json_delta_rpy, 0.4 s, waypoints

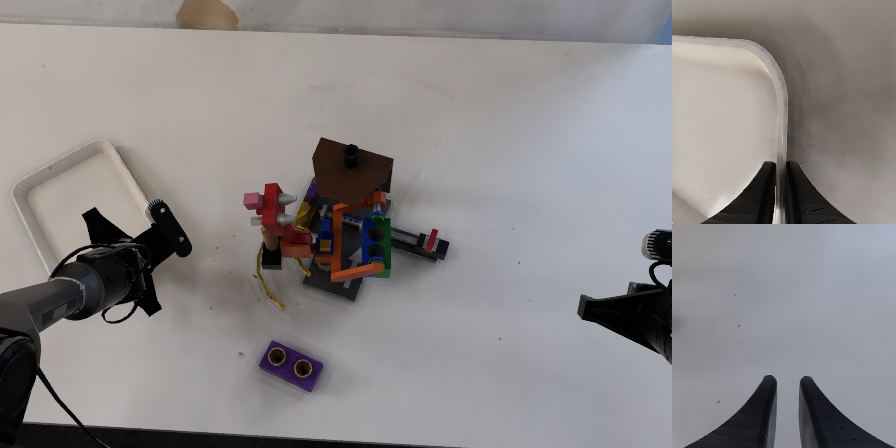R 227 -317 249, 61 -8 -79, -10 -99 2, 12. L 320 331 42, 41 33 -85, -67 -52 -53, 5. Camera -1 -14 873, 43 4 -90, 6 -100 -2

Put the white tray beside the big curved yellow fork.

{"right": {"position": {"x": -0.3, "y": 0.1, "z": -0.2}, "rotation": {"roll": -0.1, "pitch": 0.1, "yaw": 0.1}, "grip": 0.11}, "left": {"position": {"x": 6.7, "y": 0.9, "z": -1.2}, "rotation": {"roll": -0.1, "pitch": 0.0, "yaw": 13.1}, "grip": 0.00}}
